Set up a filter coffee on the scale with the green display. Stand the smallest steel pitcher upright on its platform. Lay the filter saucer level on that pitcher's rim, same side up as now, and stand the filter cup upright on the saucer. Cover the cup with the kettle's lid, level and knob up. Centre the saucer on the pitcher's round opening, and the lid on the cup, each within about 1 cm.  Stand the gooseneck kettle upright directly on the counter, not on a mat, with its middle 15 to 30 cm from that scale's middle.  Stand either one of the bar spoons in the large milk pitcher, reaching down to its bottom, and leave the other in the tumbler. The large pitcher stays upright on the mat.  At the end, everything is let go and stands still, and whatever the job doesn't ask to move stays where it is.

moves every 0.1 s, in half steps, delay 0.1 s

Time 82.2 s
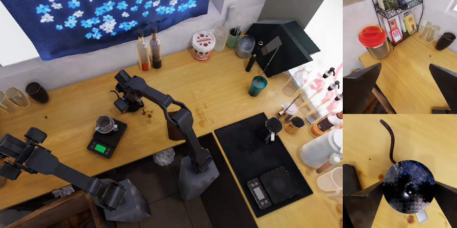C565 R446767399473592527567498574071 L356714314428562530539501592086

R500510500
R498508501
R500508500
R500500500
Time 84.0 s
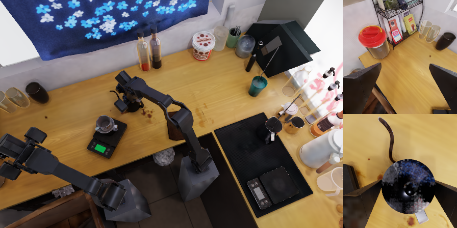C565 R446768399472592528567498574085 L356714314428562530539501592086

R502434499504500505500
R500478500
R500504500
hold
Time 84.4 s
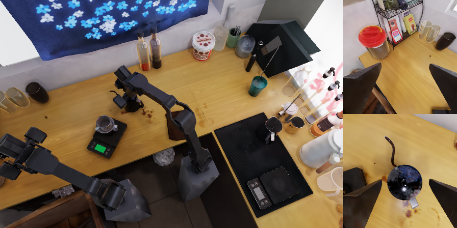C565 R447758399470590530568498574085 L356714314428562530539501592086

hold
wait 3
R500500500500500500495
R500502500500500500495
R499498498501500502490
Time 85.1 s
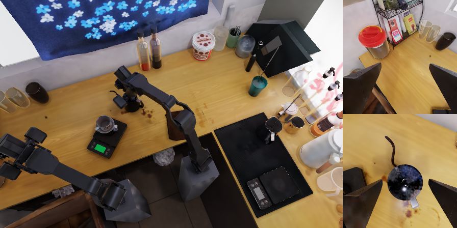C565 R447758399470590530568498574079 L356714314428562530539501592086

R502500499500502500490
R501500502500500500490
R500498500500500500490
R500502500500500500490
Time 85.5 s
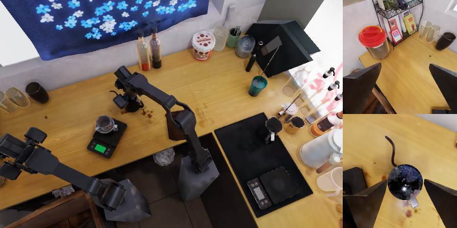C565 R447758399470590530568498574061 L356714314428562530539501592086

R500500500500500500490
R500500500500500500490
R500500500500500500490
R501500502500500500490
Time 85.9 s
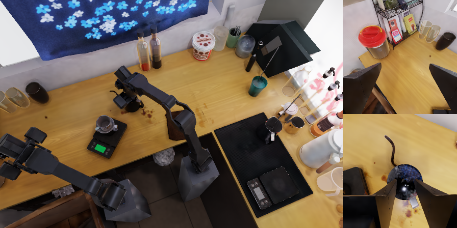C565 R447758399470590530568498574038 L356714314428562530539501592086

R500500500500500500490
R500500500500500500490
R500500500500500500491
R500500500500500500490
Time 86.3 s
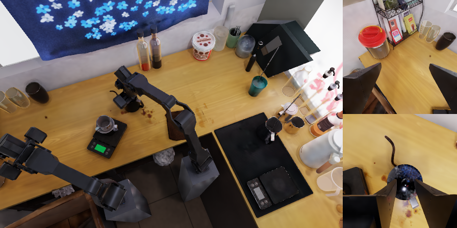C565 R447758399470590530568498574022 L356714314428562530539501592086

R500500500500500500494
R500502500500500500493
R500500500500500500494
R500500500500500500495
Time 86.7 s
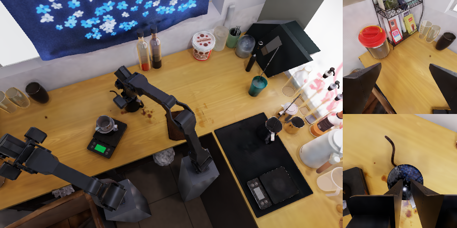C565 R447758399470590530568498574011 L356714314428562530539501592086

R500500500500500500495
R500500500500500500495
R500474500500500500505
R499450498
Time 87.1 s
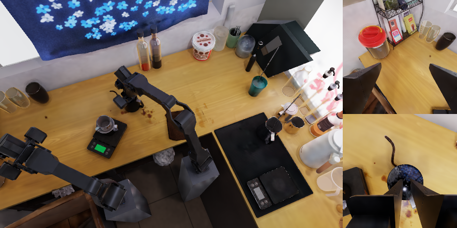C565 R447758399470590530568498574011 L356714314428562530539501592086

R500438500
R500444500
R501470502
R500490500
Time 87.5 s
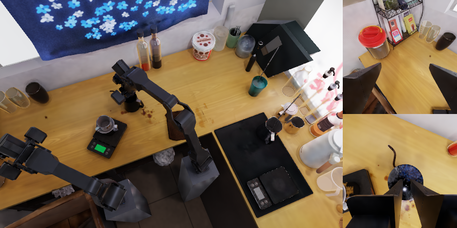C565 R447747399470590530568498574011 L356714314428562530539501592086

hold
hold
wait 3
R488494479500494500500
R461478423500478500500
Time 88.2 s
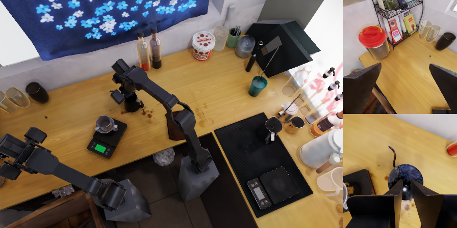C565 R446747399470590530567498574011 L356714314428562530539501592086

R438460359500458500500
R437450324500446500500
R454454331500450500500
R478470386500468500500
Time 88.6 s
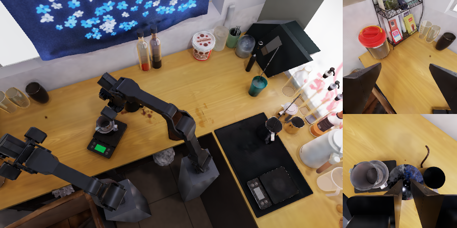C565 R435739372462590520544498590011 L356714314428562530539501592086

R492490451498486501500
R500500491
hold
hold
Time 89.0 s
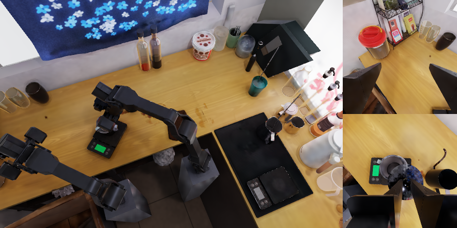C565 R433736362460590516534499594011 L356714314428562530539501592086

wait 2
R476504492
R437518475
R425522470
R457514481
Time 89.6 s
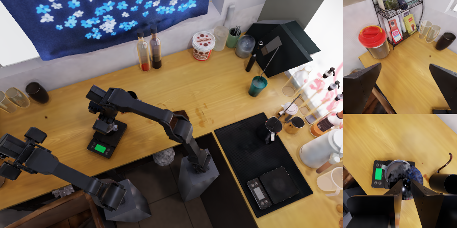C565 R426738358460590515534499594011 L356714314428562530539501592086

R490502498
R501498502
R500498500
hold
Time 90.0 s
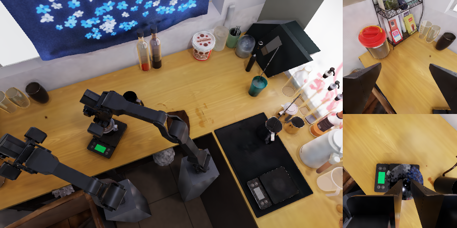C565 R423739357460590516534499594011 L356714314428562530539501592086

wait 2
R501504502
R500506500
R500510500
R499510498
R499508498
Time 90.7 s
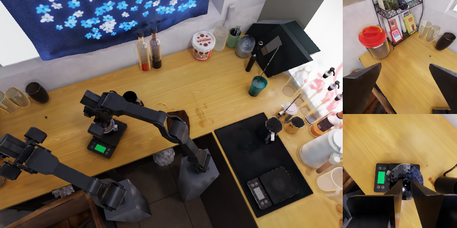C565 R423741357461591516534499594011 L356714314428562530539501592086

R500508500
R500508500
R500510500
R500500500
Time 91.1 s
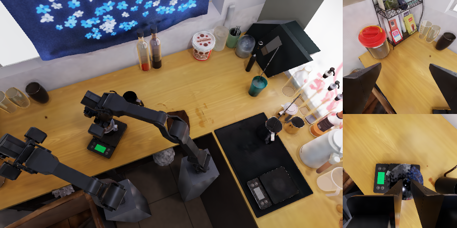C565 R422741357460590516534499594011 L356714314428562530539501592086

R500500500
hold
hold
hold
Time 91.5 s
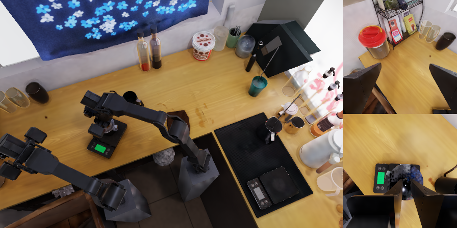C565 R422741357460590516534499594011 L356714314428562530539501592086

hold
R500502500501500502520
R500502500501500502520
R502502499500500500513
hold
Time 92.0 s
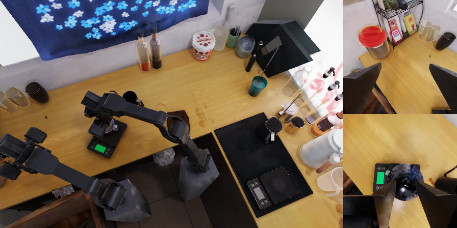C565 R423742357460590516534499594031 L356714314428562530539501592086

hold
hold
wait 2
R506472499
R515442495
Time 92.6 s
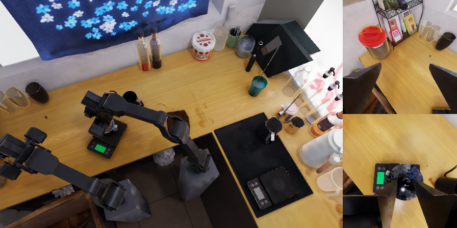C565 R423741357460590516534499594030 L356714314428562530539501592086

R529436491500500500540
R538446486500500500540
R540454485499500498540
R540450485500500500521
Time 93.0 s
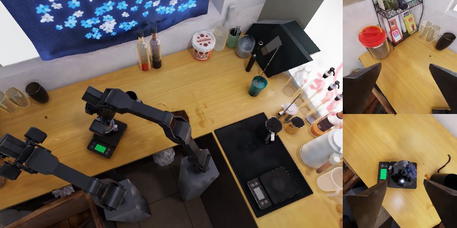C565 R428730355460590516534499594072 L356714314428562530539501592086

R524468490500500500507
R510490497
hold
hold
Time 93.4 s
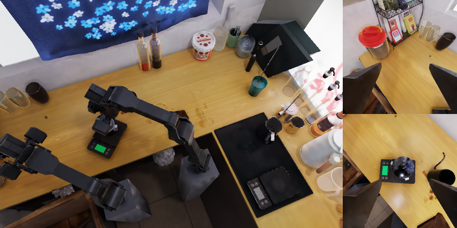C565 R432724354460590516534499594086 L356714314428562530539501592086

hold
hold
hold
hold
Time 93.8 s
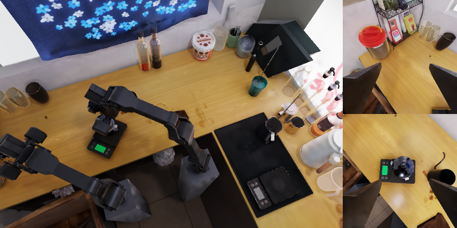C565 R432724354460590516534499594086 L356714314428562530539501592086

hold
hold
hold
hold
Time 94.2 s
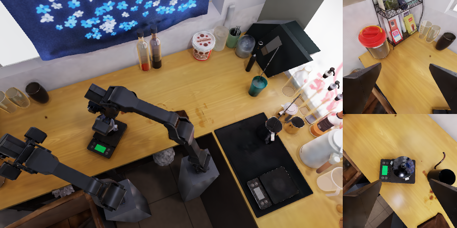C565 R432724354460590516534499594086 L356714314428562530539501592086

hold
hold
hold
hold
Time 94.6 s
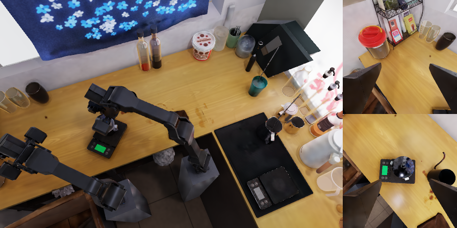C565 R432724354460590516534499594086 L356714314428562530539501592086

done
